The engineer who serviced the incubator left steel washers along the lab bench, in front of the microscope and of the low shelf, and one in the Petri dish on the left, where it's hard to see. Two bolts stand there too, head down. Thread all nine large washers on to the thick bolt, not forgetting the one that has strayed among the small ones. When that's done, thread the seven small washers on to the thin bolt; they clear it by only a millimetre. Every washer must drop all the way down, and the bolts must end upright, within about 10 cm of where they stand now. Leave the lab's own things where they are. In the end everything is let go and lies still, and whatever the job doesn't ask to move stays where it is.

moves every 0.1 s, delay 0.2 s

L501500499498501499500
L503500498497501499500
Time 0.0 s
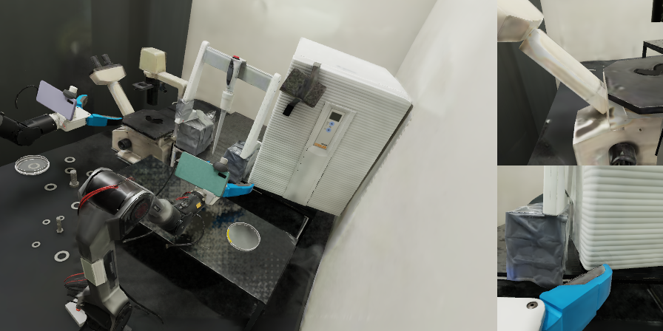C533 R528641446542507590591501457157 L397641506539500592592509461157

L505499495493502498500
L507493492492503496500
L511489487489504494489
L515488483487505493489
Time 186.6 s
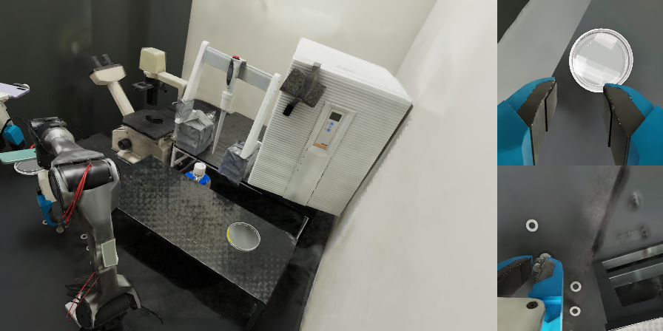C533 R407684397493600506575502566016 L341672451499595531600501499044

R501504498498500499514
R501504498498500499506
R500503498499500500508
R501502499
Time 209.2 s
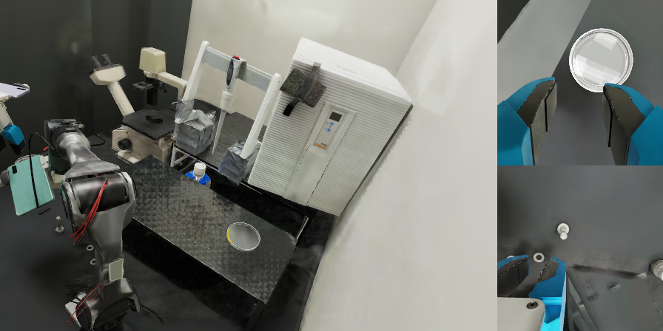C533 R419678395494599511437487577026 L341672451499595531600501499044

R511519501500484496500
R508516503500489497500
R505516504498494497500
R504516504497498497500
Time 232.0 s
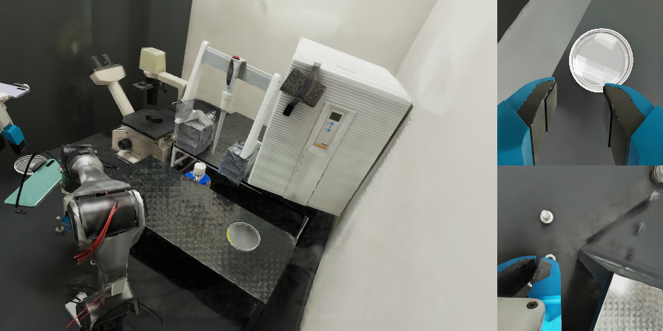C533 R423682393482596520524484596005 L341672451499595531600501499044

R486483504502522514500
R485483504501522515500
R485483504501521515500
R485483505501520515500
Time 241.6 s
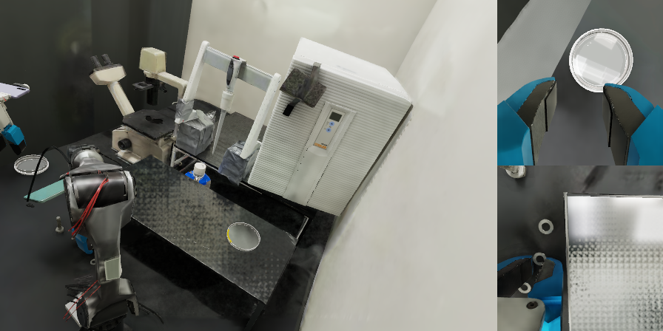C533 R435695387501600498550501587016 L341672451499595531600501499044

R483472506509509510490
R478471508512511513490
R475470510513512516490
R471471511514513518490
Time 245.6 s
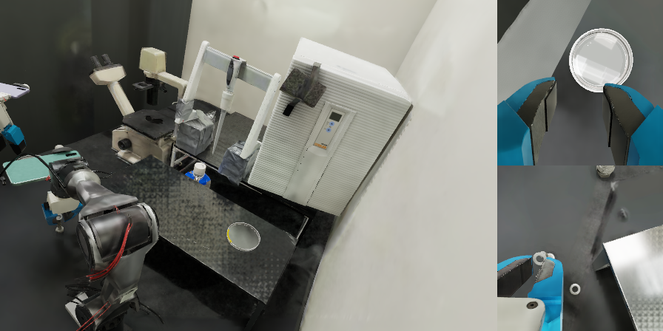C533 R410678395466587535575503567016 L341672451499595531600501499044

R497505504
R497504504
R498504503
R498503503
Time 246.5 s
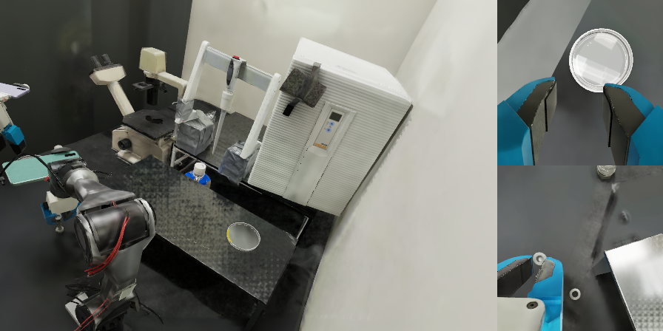C533 R408679396466587535575503567016 L341672451499595531600501499044

hold
hold
hold
R500500500
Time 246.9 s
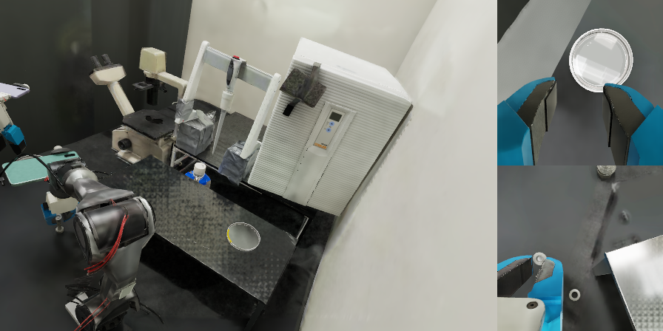C533 R408680396466587535575502567016 L341672451499595531600501499044

R500501500499500499490
R500502500498500498490
R501502499497500497490
R503503497495500495490
R505504495493500494490
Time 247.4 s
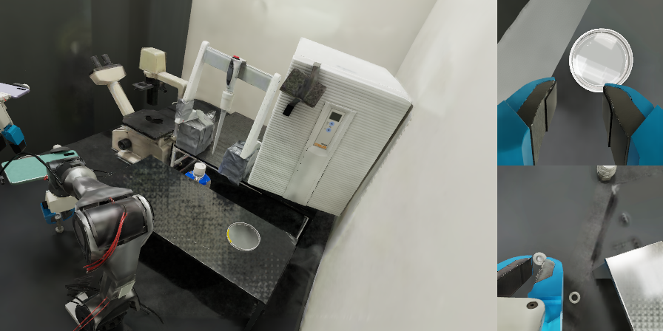C533 R407680397466588535575502567016 L341672451499595531600501499044

R505504495492500494490
R505504495492500493490
R505504494492500493490
R505504493491500493490
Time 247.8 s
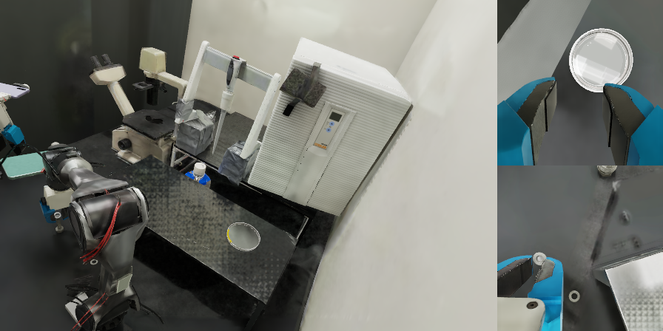C533 R407680397472591529575502566016 L341672451499595531600501499044

R505504493491500493490
R505504493490500493490
R505504493490500492490
R505504492490500492490
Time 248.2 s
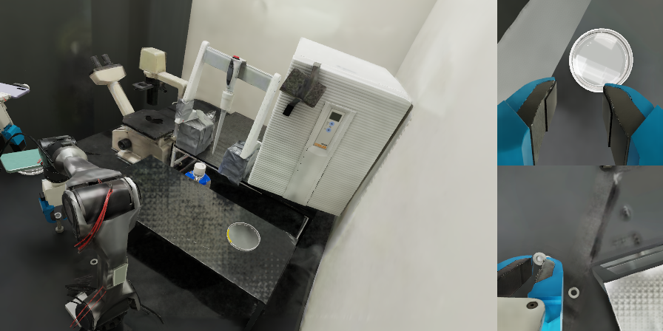C533 R408680398477594524575502566016 L341672451499595531600501499044

R505506491489500492490
R505506491489500492490
R506506490491500494490
R507506489493499495490
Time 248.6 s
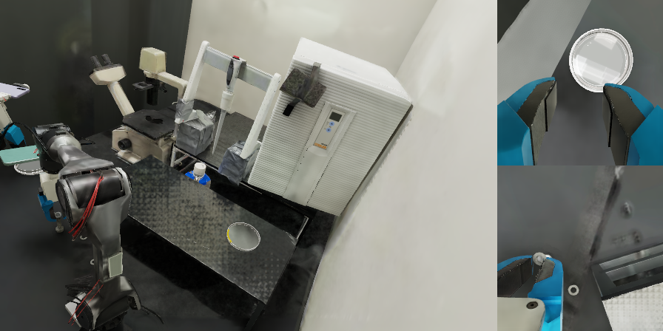C533 R407680398484597516575501566016 L341672451499595531600501499044

R507506488495499497490
R507506488495499497490
R507506488496499498490
R507506488496499498490
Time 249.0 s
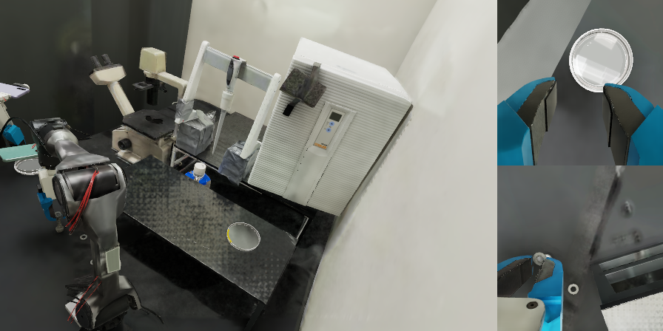C533 R407680399487598514575501566016 L341672451499595531600501499044

R506506489496500498490
R505505490496500498490
R505505492497501499490
R504505494
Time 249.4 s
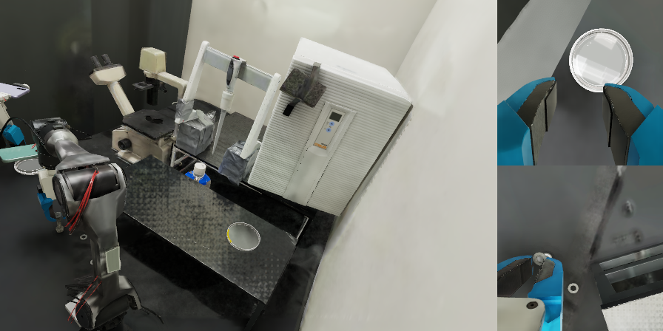C533 R407680398487598512575501567016 L341672451499595531600501499044

R501503498
R497498505
R496495507
R497495507
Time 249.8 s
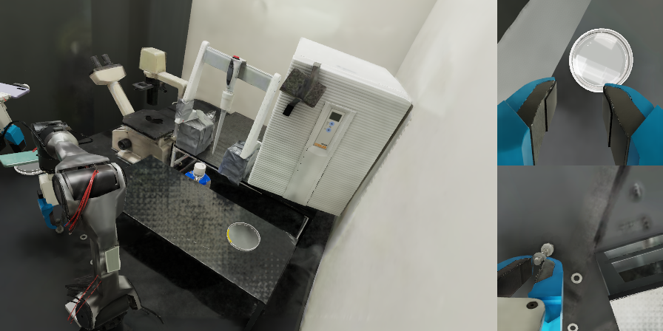C533 R410683394490599508575503566016 L341672451499595531600501499044

R497495507
R497495506
R497496505
R497496504
R498497503
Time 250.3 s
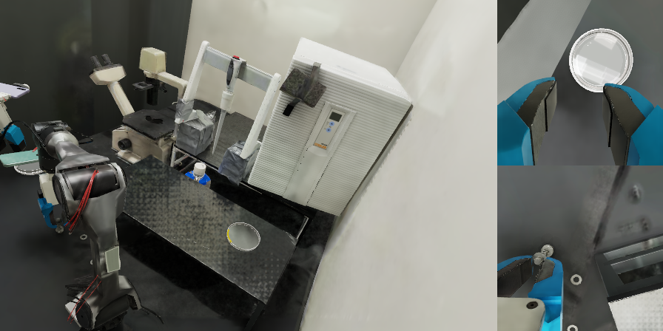C533 R409683395489599508575503566016 L341672451499595531600501499044

R499497502
hold
hold
hold
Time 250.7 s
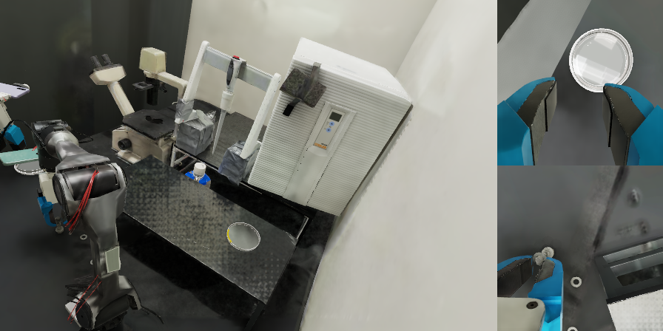C533 R408682396488599509575503566016 L341672451499595531600501499044

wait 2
R501501499498500498490
R501503499497499497490
R502506498495499495490
R503510496494500494490
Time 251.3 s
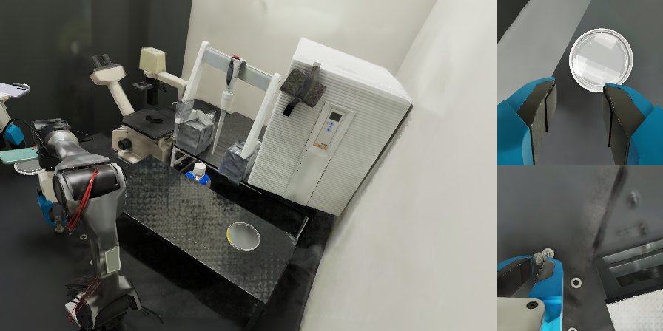C533 R408681396488599510575503566016 L341672451499595531600501499044

R504512496495500495490
R504513496497500497490
R504512496
R503511496
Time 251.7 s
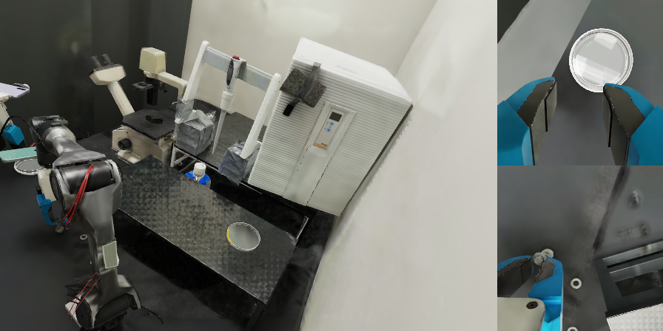C533 R408683396492599506575502566016 L341672451499595531600501499044

R503510497
R503509497
R503509497499499498514
R503509496499499498506
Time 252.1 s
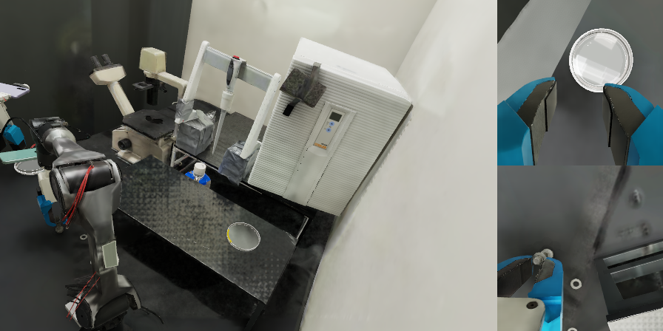C533 R408683396492599506575502566016 L341672451499595531600501499044

R503509496498499498508
R504507497
R503502498
R502498498
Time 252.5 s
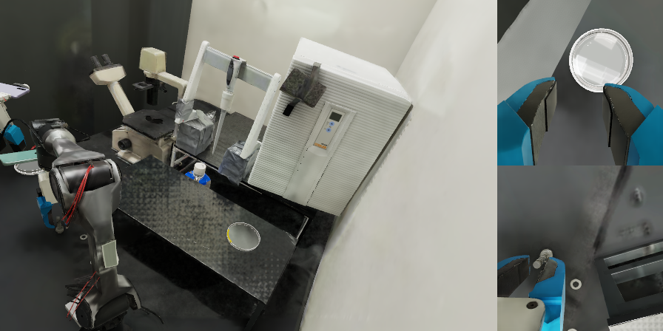C533 R408685396493600505575502566026 L341672451499595531600501499044

R503496497
R504495495
R508493491
R511490488
R519488483
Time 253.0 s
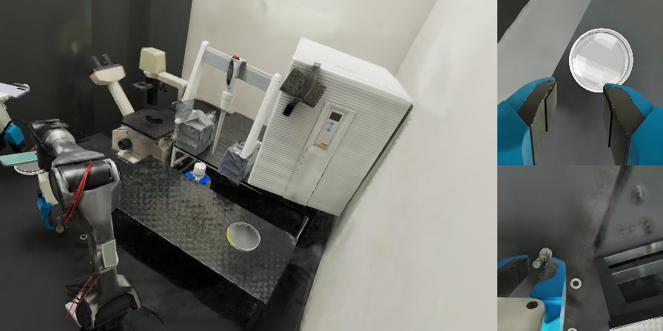C533 R408685396493600505575502566026 L341672451499595531600501499044

R525488479499499498500
R533492476498499497500
R539496474497498497500
R540498475497498497500
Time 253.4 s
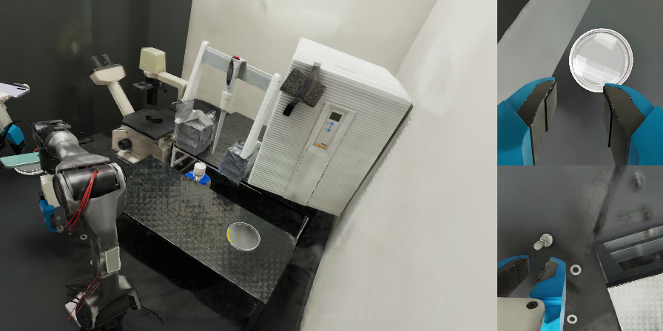C533 R415682390493600504575502566026 L341672451499595531600501499044

R540503476497498497500
R538507477497498497500
R536509479497498497500
R524506485498498499500
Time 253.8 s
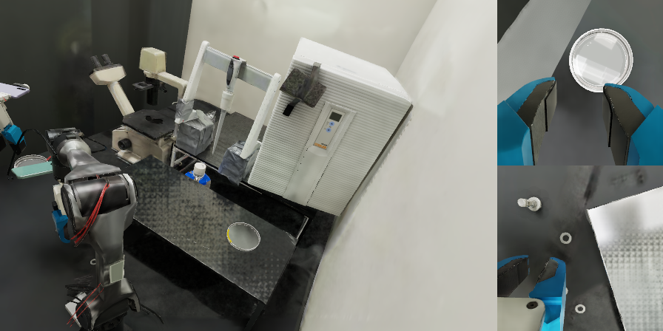C533 R428683383497600501574501567026 L341672451499595531600501499044

R517505490499499500500
R514506493
R513507494500499501500
R511506494
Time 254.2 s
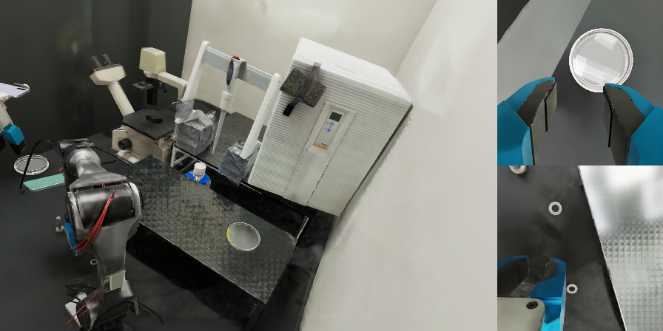C533 R436686379500600499573500568026 L341672451499595531600501499044

R508504495
R505504497500499501500
R503504497
R502505497
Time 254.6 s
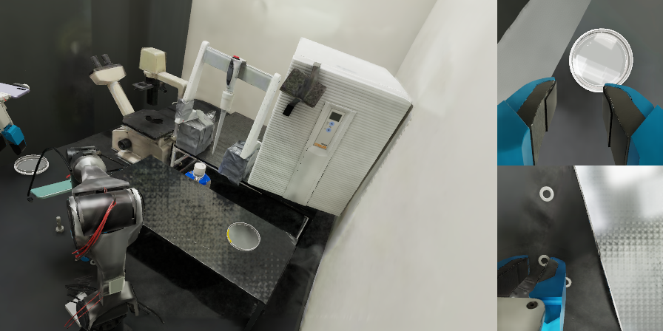C533 R441689377501600499573500569026 L341672451499595531600501499044

R502505497
R502505497
R500502498
hold
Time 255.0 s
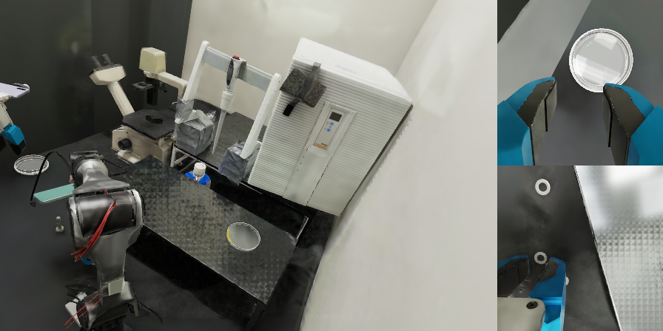C533 R443691376502600499572500569026 L341672451499595531600501499044

R497499499
R497498499
R497498499
R498498499
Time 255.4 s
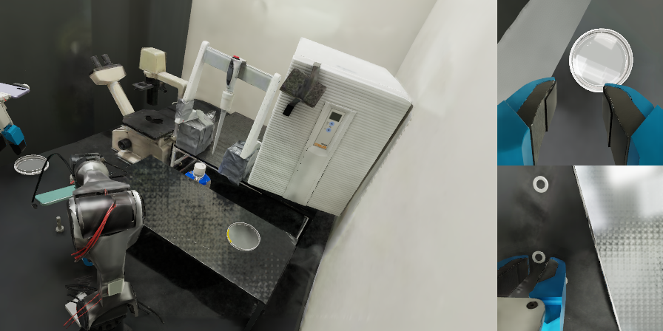C533 R443691376501600499572500569026 L341672451499595531600501499044

R499499499
R499500500
hold
hold
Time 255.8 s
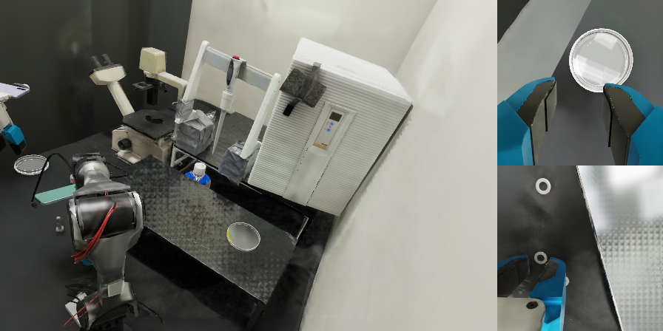C533 R442691376500600499572501569026 L341672451499595531600501499044

R499502500
R498504500
R498506500
R498508500
R498509499
R499509499
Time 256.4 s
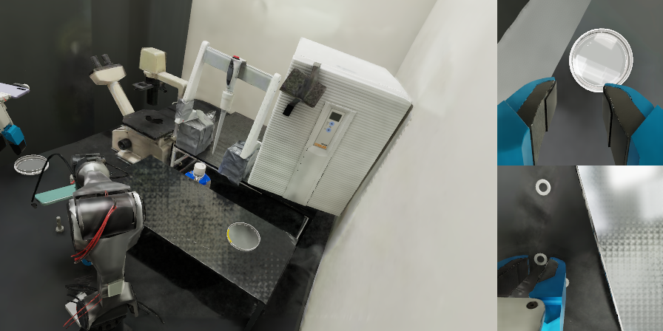C533 R442692376499600500572501569026 L341672451499595531600501499044

R499508499
R499507499
R499507499
R499507499
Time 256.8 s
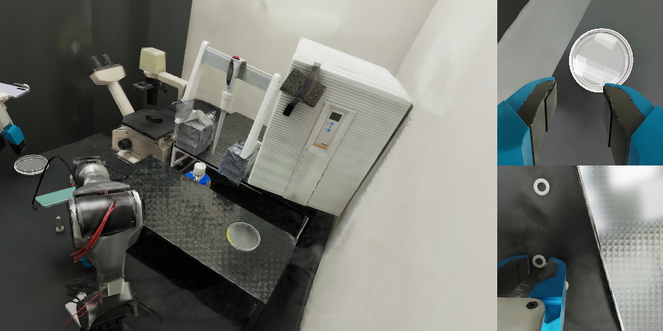C533 R442694376499600500572501569026 L341672451499595531600501499044

R499506499
R499505499
R499505499499500499494
R499505499499500499494
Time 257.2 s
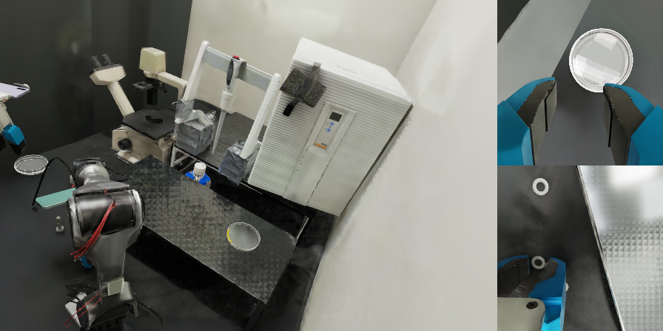C533 R442694376499600500572501569026 L341672451499595531600501499044

R499505499
R499505498
R499504498
R499504498
